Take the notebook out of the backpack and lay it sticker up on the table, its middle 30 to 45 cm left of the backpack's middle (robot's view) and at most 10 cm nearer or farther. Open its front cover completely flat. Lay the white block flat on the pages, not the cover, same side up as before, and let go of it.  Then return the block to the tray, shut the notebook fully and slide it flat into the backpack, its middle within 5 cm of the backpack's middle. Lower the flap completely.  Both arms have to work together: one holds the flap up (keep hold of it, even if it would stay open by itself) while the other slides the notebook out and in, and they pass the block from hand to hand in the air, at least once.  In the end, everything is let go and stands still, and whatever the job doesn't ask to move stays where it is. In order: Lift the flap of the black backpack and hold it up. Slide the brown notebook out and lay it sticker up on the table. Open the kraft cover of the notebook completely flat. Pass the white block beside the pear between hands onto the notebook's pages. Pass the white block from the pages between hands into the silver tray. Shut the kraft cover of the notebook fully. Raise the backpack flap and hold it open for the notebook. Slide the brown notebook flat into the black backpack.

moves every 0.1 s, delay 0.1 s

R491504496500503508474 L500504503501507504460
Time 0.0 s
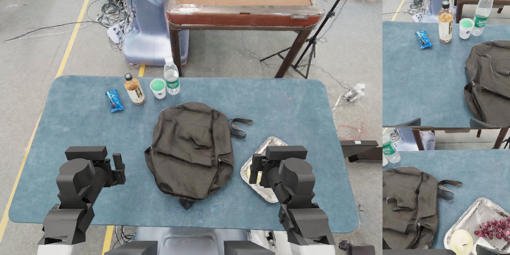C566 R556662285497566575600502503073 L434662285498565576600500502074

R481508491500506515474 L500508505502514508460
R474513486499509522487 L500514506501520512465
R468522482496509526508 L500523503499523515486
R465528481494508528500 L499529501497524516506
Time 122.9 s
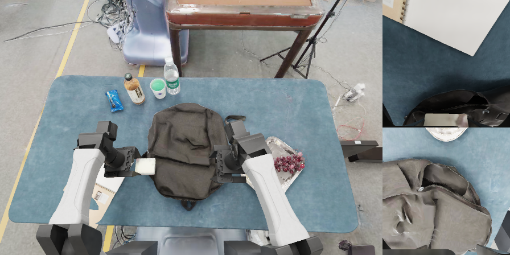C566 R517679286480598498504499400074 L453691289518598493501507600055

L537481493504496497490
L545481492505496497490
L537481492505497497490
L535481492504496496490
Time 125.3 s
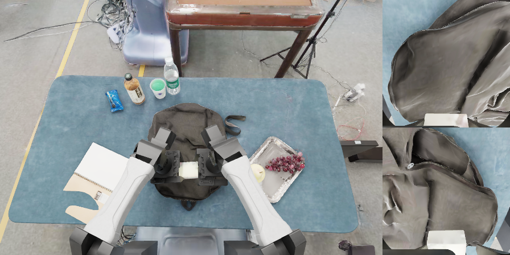C566 R502683284480598497504498400074 L490687286519598497497504600055

R494510506 L500495499
R496509506 L499497499
R497509506
R497509506
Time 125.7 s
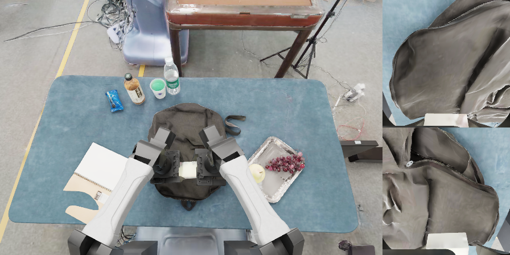C566 R501684284480598497504498400074 L491686286520598498497503600055

R497509506
R497508504
R498504502
hold
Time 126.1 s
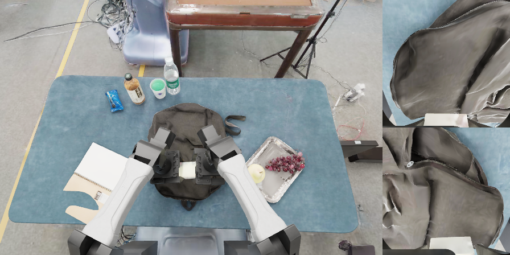C566 R500686285481598496504497400074 L491686285520598498497503600055

hold
hold
hold
hold
R500500500500500501466
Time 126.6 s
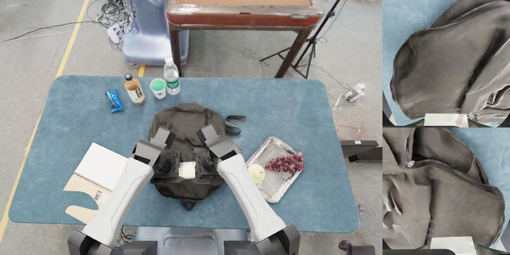C566 R500686285481598497503498400074 L490686285520598498497503600055

R500500500500500500466
R500500499500500500480
R501500499500500500485
R501500499500500500485
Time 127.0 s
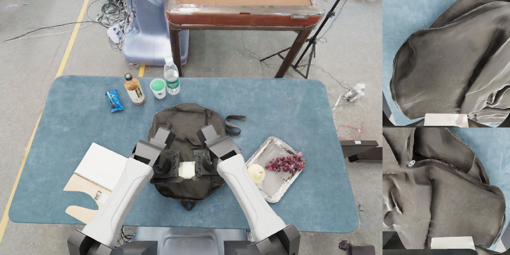C566 R500686286481598497503498400055 L490686286520598498497503600055

R501500499500500500485
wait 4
L500501499500500500520
L500501500500500500520
L500501499500500500516
R501501498
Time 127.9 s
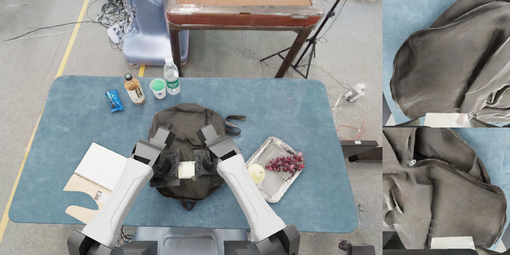C566 R500686286481598498503499400055 L490686286520598498497502600075

R501501498
R501500498
L500502499
L500502499
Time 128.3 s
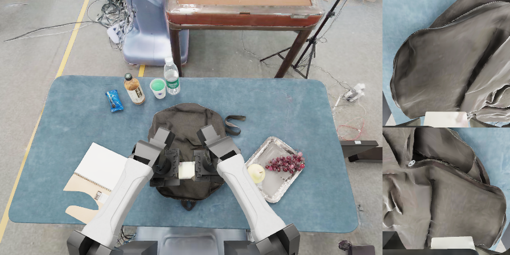C566 R500686286481598498503498400055 L490686286520598498497502600074

L500502499
R515499494500503500490 L491499499
R529500490500506500490 L481496499
R539497487500508501490 L474493499
R532491494502507501490 L477494500
R531491493503506501490 L475496501500503501500
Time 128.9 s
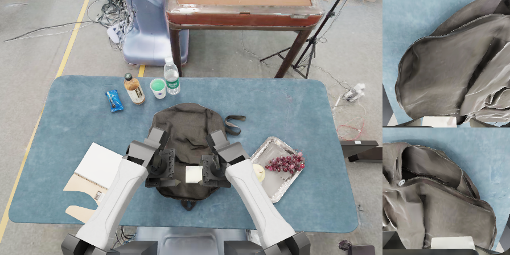C566 R508688282482598496497496400055 L486684285520598499496502600074

R532494491503505501490 L473498501500507501500
R540496487502507501490 L467498502501509501500
R531495493502505501490 L474497503502507501500
R530494492502504501490 L479498504503511501500
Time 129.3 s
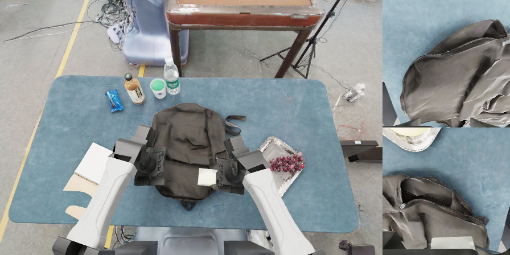C566 R521687278481598499486496401055 L476683286520598498500502600074

R532496490502504501490 L480500506503514502500
R539497487502505501490 L478501509504517503500
R529495492502503501490 L481502512504513503500
R528495492503503501490 L483508513503514504500
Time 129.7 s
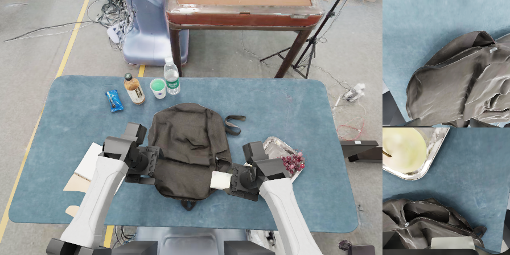C566 R533687275482598501479497402055 L471680286520598500513497599074

R531497489502504501490 L482514512502515505500
R539497486502506501490 L479516515502517505500
R528496491502503501490 L481515513502513505500
R527496490502502501490 L481514513502514505500
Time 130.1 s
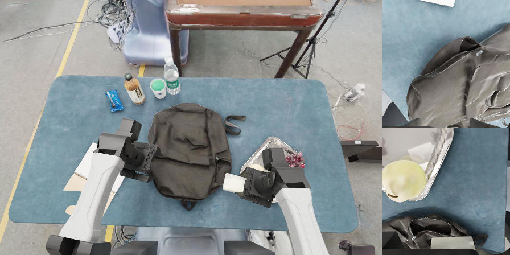C566 R544687272482598503470498405055 L467681288519598501527494596074

R530498487501503501490 L481514513502515505500
R538498484501505501490 L478515516503517506500
R527497488 L481515513501513505500
R526497488501502501490 L481514512501514505500
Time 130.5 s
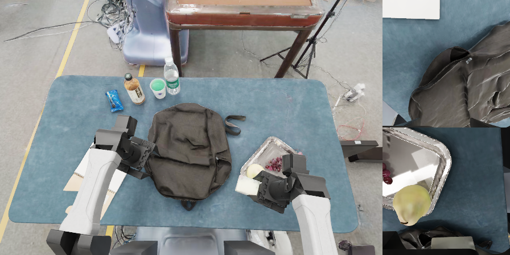C566 R554687270482598505464499407055 L464682290517598502539491592074

R529498486500503502490 L480514513502514505500
R537498483500505502490 L477515514502516506500
R526497487 L480515512501513506500
R525499490502502501490 L480516513502514506500
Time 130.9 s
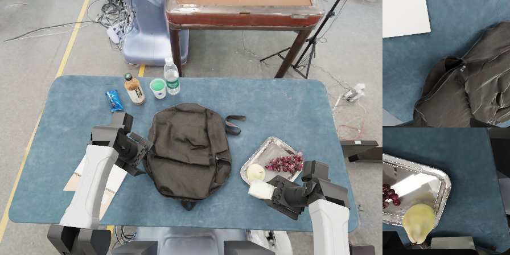C566 R567687266483598506455498411055 L459683293515599504553489584074

R529502491502504501490 L479516513502515506500
R537504490501507502490 L476516516502516506500
R526502494501504502490 L480515514502513505500
R520512506501505502490 L479516513501513505500
